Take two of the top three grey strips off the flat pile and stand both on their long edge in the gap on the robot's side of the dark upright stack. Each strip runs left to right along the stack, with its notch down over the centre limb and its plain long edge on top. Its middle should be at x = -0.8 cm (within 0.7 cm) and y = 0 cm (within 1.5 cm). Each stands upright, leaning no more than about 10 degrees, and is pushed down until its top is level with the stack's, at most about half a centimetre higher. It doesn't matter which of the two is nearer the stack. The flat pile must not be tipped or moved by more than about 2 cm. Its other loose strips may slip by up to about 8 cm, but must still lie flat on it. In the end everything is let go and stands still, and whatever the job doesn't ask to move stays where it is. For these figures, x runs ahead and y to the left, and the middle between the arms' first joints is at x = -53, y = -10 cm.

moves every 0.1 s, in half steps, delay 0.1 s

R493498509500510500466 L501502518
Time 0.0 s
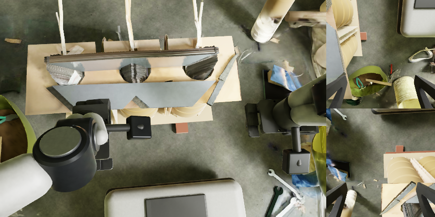C574 R567646285502600499400502496089e629586230 L474645276499600500508500400089e424558221

R485496515498520500466 L501508532
R471490532498538500479e488502523 L505516569500502500500
R462486547498550498500e481502535 L511524589500504498500
R461478561500556496500 L512532603
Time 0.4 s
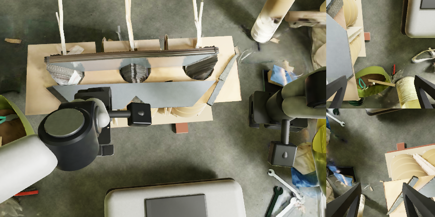C574 R563645289502600497401503516054e627588232 L474646286499600501508501400089e425561226

R459476561500556498500 L516542596500504498500e533542565
R453482554498556500500e470494550 L516562580500506498500e535550559
R455480555498556498500e467472558 L514570573
R461472565502556496500 L512566545
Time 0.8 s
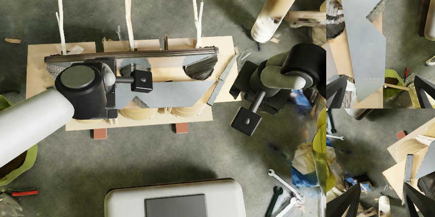C574 R555643300503600492416507554055e621590241 L474655305499600503505503400089e431569238

R457470567504554498500 L511562515
R455476561500554498500e451466562 L508544501
R453480554498554496500e445460564 L500534500
R466478547502540498500 L500520502
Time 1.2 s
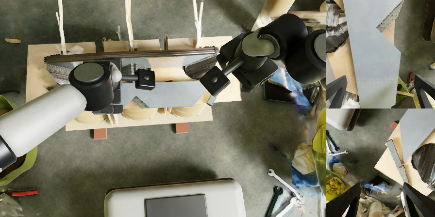C574 R548640312503599490446510583055e613585251 L476665309500600501505501400089e435577242

R471480532504522500500 L502514502
R487494509500510500500e487482513 L502508502
Re496482506 L500506502
L500506502
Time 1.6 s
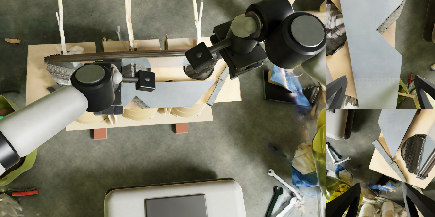C574 R544637317502600491459509591055e607582257 L476667309500600501505501400089e435578242

L500506502
L500504502
L500504502
L500504502
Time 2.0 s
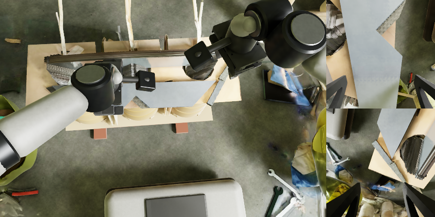C574 R544637318502600491459509591055e607581258 L476667309500600501505501400089e435578242

L500504502
L500504502
hold
hold
hold
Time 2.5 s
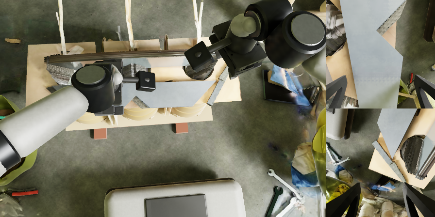C574 R544637318502600491459509591055e607581258 L476667309500600501505501400089e435579242

hold
L498506502
L498512500
L498514498
L500514498
L500512500
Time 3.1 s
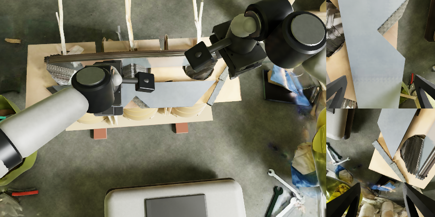C574 R544637318502600491459509591055e607581258 L476669309500600502505502400089e436580242

L500510500
L500510500
L500508500
hold
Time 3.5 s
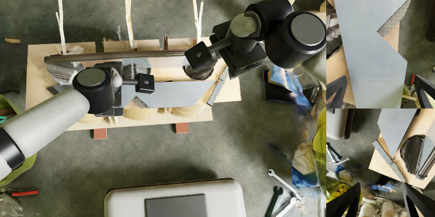C574 R544637318502600491459509591055e607581258 L476671309500600501505501400089e436581242

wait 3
L500492500
L500486500
L498492500
L498500498
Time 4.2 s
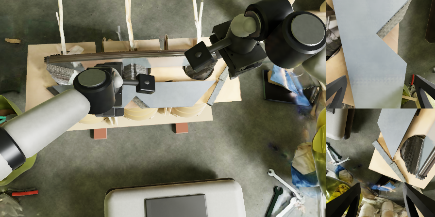C574 R544637318502600491459509591055e607581258 L476671309500600502504502400089e436581242

L496506496
L498506496
L498504498
L498502498
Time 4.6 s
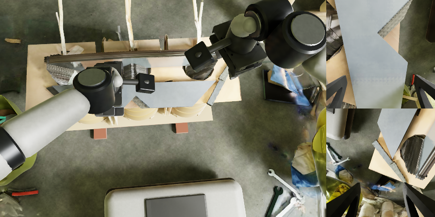C574 R544637318502600491459509591055e607581258 L476671309500600502504502400089e436581242

hold
hold
hold
L500502498
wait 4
L498500498500498500484
L498500498500500500484
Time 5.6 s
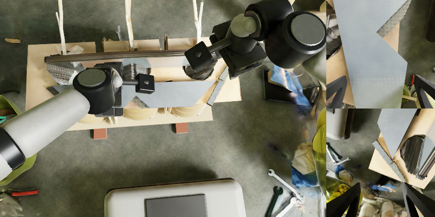C574 R544637318502600491459509591055e607581258 L476671309500600502505502400082e436581242

L500500498500500498492
hold
L500502498
L500504498
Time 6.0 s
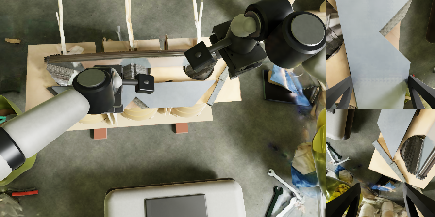C574 R544637318502600491459509591055e607581258 L476672309500600502505502400072e436581242

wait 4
R498500504500504500500 L502502498500500500460
R493498509500510500500 L500502498500500500460
R489496517500518498500 L500502498498500500460
R478492522500520498500e468468526 L500502498498500500460
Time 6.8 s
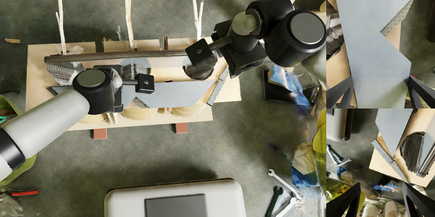C574 R544637319502600491465509593055e606580259 L476672309500600502505502400070e436581242

R474490522498520500500e464460529 L500494496498500500460
R478482530502522500500 L498486498
R475482532504522498500 L500484500506500500490
R474490524500522500500 L500484500514500501490
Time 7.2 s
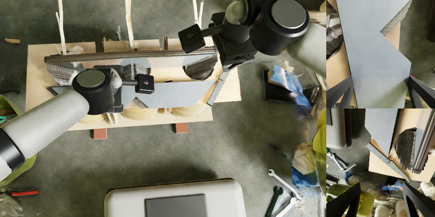C574 R541636323502599490481511598055e600575263 L476671309500600503504503400070e435581241

R476492518500516500500e466472519 L500474504532498503490
R481494513498512500500e471464516 L494470504546498506490
R471488510 L494468504550498506490
R455488506 L490470505552498506490
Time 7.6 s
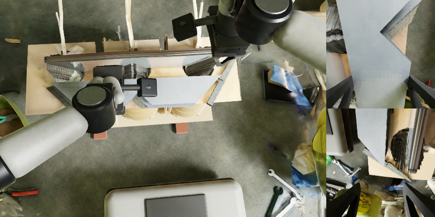C574 R539636326501599488492512599055e594572267 L477666310500596528504528404070e431580236

R424494502 L491468511552498504490
R400498498e422484528 L491466511552498504490
R386498495e408478527 L493468513552498506490
R382490499 L495470518552498506490
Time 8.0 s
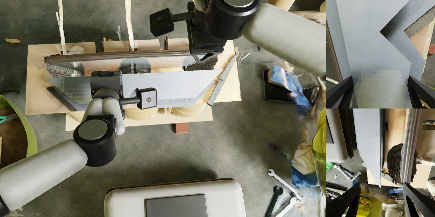C574 R525636326501599488493512599055e583571270 L476661312497580560504561421070e428584229

R384492501 L498472522552498504490
R384498497 L498470526552498504490
R386508493e393492503 L496474528552498504490
R387516489e390492495 L500474530554498504490
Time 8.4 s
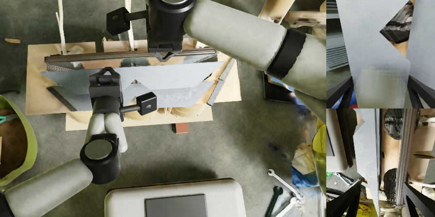C574 R505636327501599489494511599055e565570273 L475656316494553585503585448070e428593224

R414528491 L504476530554500502490e526582472
R439540487 L506480531554500502490e535596463
R471540488 L507490519538500501490
R491532491 L509504507520500500490
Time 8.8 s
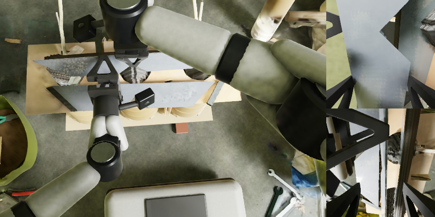C574 R490642325501599489492511599055e550570272 L474651323492518598500598482070e433607219

R496514498 L507494507510500499490
R496506500e494494500 L501482510508500501490
R496502500e494492500 L502486506
R494500498 L502486506e502506496
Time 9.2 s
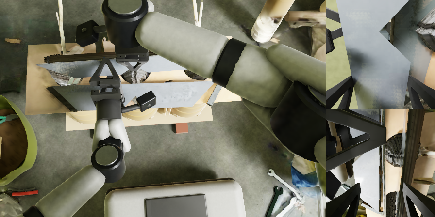C574 R491645325501599488494512599055e549572272 L475653323492513599501599487070e436613216

R490494499 L500486506e502506496
R490496497 L502488506
R490496497 L506492504
R492498497 L504488506
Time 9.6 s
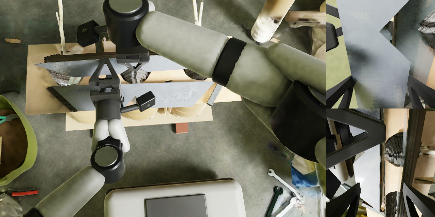C574 R491645325501599488494512599055e549571272 L474653323492511599500599489070e436613215

R494498500 L504488506
R494498500 L504488506
R492498497 L504488506
R494498498 L504488506
R494498500 L502490506
R496498500 L502492504
R494498500 L502494504
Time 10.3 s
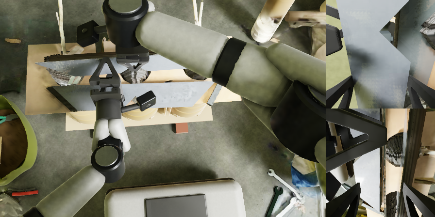C574 R491645325501599488494512599055e549571272 L475652323492511599500599489070e436613216

R494498500 L500496502
R494498498 L500496502
R492498497
R496498500 L500496502
R496498500 L500496502
R496498500
R496498500
R496498500
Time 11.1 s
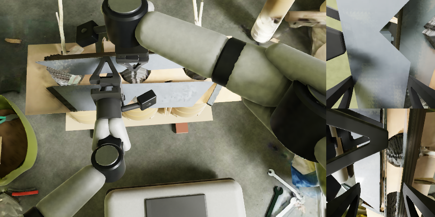C574 R491645325501599488493512599055e549571272 L475651324492510599500599490070e436613216

R496500500
R496500498
hold
hold
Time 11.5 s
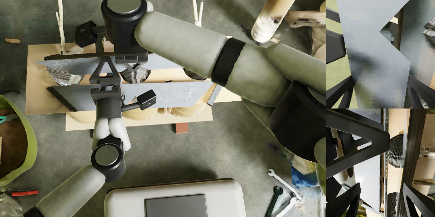C574 R490645325501599488493512599055e549571272 L475651324492510599500599490070e436613216

hold
R502496506500500500460
R501492512500500500460
R499490510500500500460
R498494504500500500478
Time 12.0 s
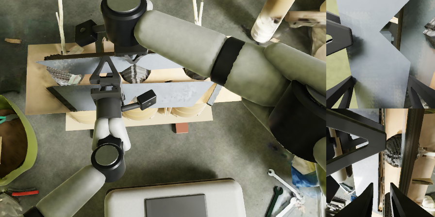C574 R491644326501599489492511599012e548571272 L475651324492510599500599490070e436613216

R496496500
R496498498
R498496498
R496496498
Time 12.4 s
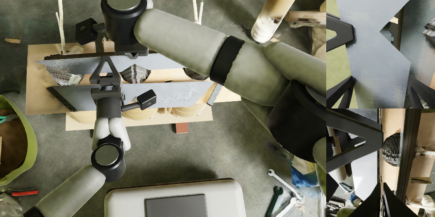C574 R491644327501599489492511599004e548571272 L475651324492510599500599490070e436613216

hold
L500502500500500500521
L498502500500500500521
L498502500500500500519
L498504500
